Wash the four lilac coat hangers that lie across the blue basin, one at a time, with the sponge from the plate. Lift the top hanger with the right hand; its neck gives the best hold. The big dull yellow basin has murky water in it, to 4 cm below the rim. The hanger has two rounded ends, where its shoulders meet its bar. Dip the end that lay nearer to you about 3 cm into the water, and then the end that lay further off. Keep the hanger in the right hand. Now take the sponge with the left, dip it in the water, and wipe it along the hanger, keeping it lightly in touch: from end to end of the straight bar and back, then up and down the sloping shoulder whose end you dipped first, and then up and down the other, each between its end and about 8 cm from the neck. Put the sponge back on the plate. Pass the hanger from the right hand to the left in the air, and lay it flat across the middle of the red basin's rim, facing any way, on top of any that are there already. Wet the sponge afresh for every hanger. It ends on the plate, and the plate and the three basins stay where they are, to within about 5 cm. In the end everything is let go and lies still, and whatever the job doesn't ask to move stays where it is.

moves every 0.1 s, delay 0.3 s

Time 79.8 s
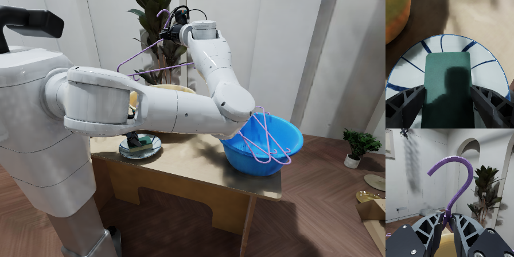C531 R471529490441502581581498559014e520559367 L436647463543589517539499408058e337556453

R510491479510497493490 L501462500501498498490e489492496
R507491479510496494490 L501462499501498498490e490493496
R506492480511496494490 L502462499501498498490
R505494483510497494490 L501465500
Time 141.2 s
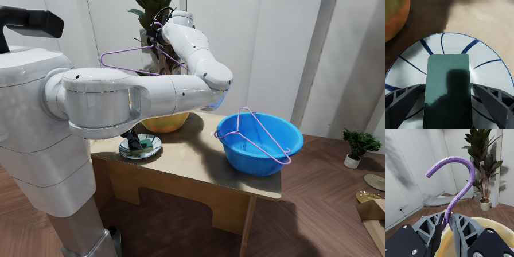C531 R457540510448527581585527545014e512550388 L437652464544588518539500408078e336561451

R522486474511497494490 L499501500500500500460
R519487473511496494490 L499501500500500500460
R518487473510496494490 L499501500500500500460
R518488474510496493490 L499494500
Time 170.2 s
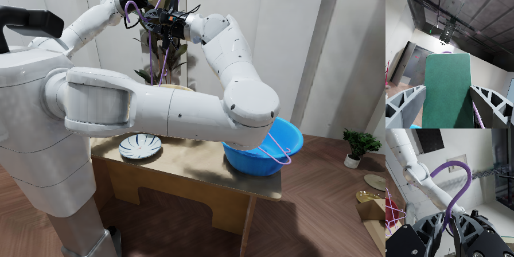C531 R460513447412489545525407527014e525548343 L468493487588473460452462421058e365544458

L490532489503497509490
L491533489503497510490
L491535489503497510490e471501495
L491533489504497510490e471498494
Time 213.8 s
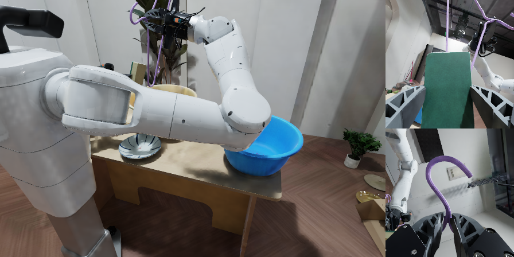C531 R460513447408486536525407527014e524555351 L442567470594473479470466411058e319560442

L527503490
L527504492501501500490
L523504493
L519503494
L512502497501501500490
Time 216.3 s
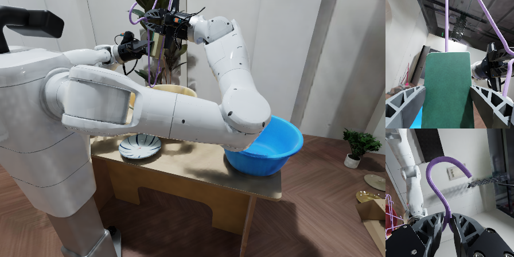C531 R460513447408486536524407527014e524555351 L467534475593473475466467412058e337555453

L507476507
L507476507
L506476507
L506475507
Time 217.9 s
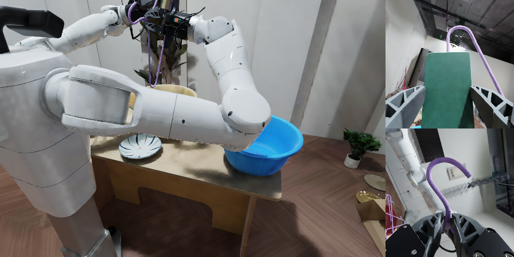C531 R460513447408486536524407527014e524555351 L477498485592472473465467412058e356542458

L506475507
L506476507
L507476507
L507477507
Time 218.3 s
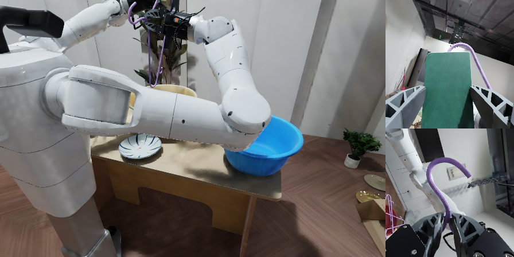C531 R460513447408486536524407527014e524555351 L480489488592472472464467413058e363536458

L507477507
L504486504
L501495502
hold
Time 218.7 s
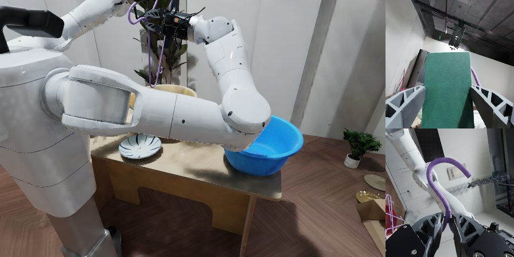C531 R460513447408486536524407527014e524555351 L482481490592472472463467413058e369530457

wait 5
L497514496499501500490
L494528491499502499490
L495526493
L496525491
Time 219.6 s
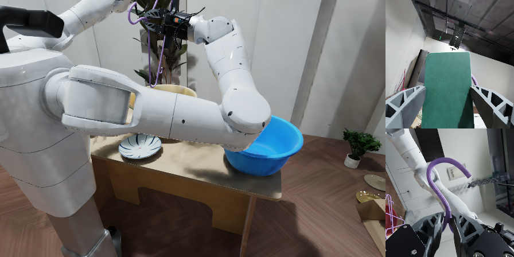C531 R460513447408486536524407527014e524555351 L482480490592472472464467413058e370529456

L493528490
L495525493
L495525492
L494529489
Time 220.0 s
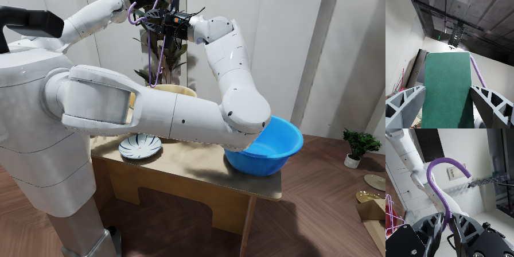C531 R460513447408486536524407527014e524555351 L480489488591471472463467413058e364536458

L495525492e490520500
L496526492499502500490e491520499
L493528490
L495524493
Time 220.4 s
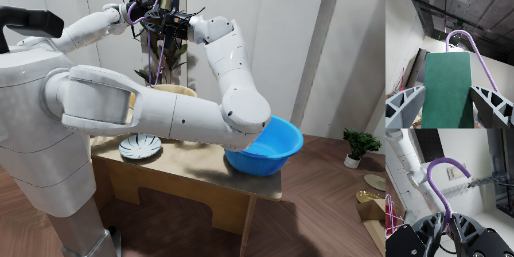C531 R460513447408486536524407527014e524555351 L477500485591471472463467413058e357543458

L495525492
L493530490
L495527493
L496526492
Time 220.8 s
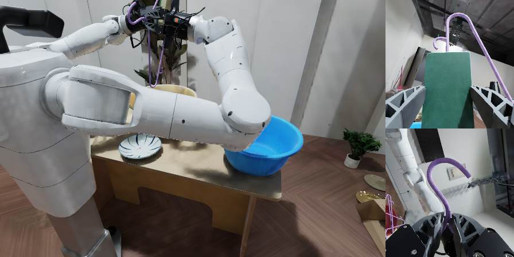C531 R460513447408486536524407527014e524555351 L475510481591470470461467414058e352550457

L494529490
L495526493e493517495
L495526492e493518495
L493528490
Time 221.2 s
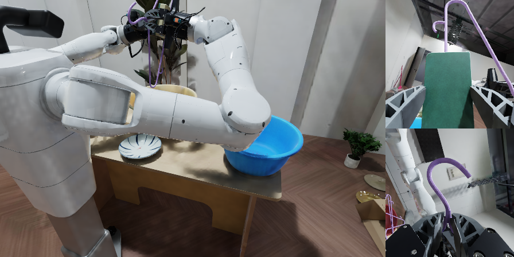C531 R460513447408486536524407527014e524555351 L472521478591470471461467414058e347555456

L495524492
L495525492
L493530490500501500490
L495527492
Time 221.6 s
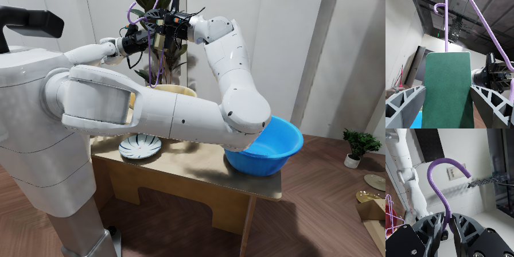C531 R460513447408486536524407527014e524555351 L470530476591471471461467414058e344561454

L495526492
L493529490
L495526492
L495525491499501500490e496515493
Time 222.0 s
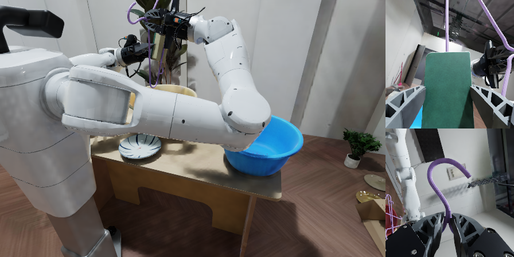C531 R460513447408486536524407527014e524555351 L468540473591470470461467414058e340565452

L493530489e495517491
L495524493
L494524493
L493529490
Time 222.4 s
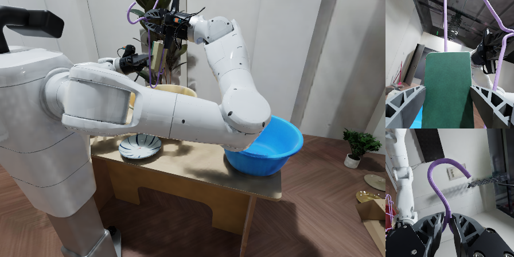C531 R460513447408486536524407527014e524555351 L465550470591471469460467414058e338569450

L495526492
L495525492
L493529490500501500490
L494526492
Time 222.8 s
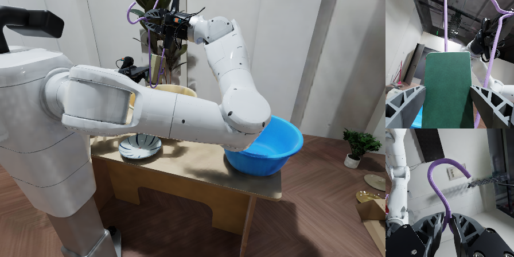C531 R460513447408486536524407527014e524555351 L463562467591471469460467415058e335573446

L493508487499501500490
L491494480
L489490474
L488488473499501498490e481502488
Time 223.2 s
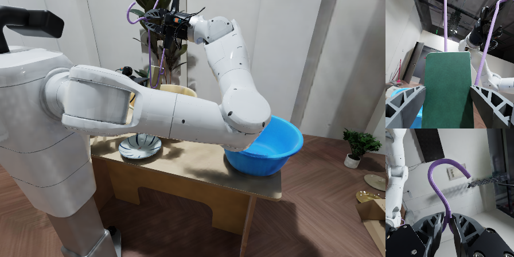C531 R460513447408486536524407527014e524555351 L461569463590471468459467415058e333575444

L494481482e489501492
L500474493
L502469498
L502468498
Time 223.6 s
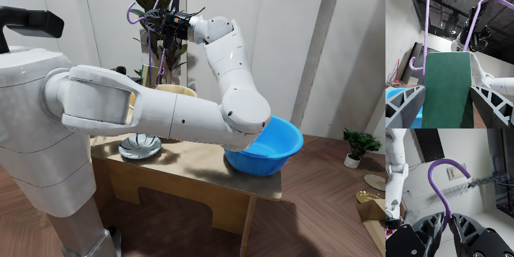C531 R460513447408486536524407527014e524555351 L457565455590470468458466416058e327574442

L502469497
L502468497
L502468497
L502468497
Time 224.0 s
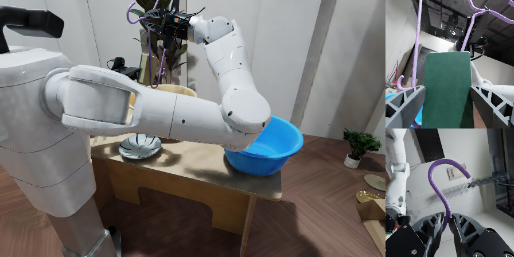C531 R460513447408486536524407527014e524555351 L458553453590469468458466416058e326572442

L502469497
L502469497e504499503
L502469497e505499503
L502468497
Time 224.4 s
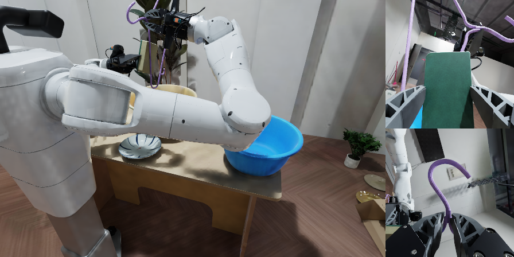C531 R460513447408486536524407527014e524555351 L459542453590469468458466416058e327569444

L500495498
L498521499500501499490
L499528501
L499530502
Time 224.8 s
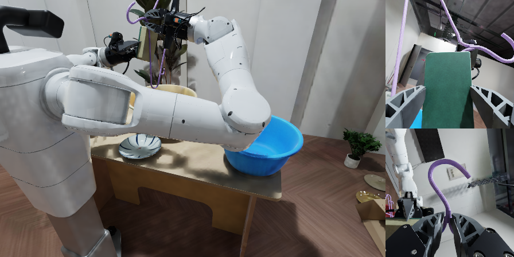C531 R460513447408486536524407527014e524555351 L459533452589469468458467416058e328568445

L498533502500501500490
L499529502
L500528502e503514494
L499528501499501500490e503515494
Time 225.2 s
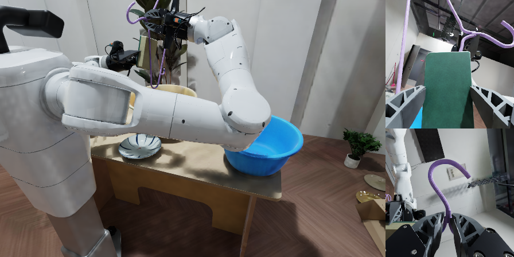C531 R460513447408486536524407527014e524555351 L458543452589468467457467416058e327571443

L499528502
L500516502
L500514500
L499513500
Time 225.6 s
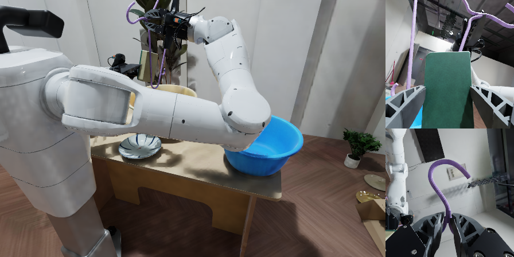C531 R460513447408486536524407527014e524555351 L458554453588468466456467417058e328575441

L499515501
L500512500
L500510500
L500508500499501499490
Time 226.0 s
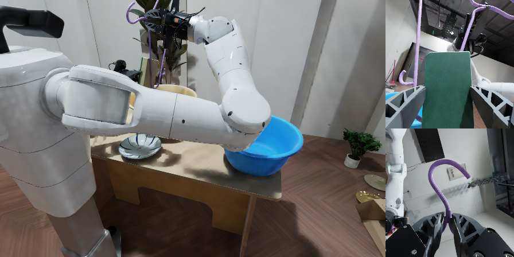C531 R460513447408486536524407527014e524555351 L458560453589468466456466417058e328577441

L500508500
L500509501
L500508500
L500505500
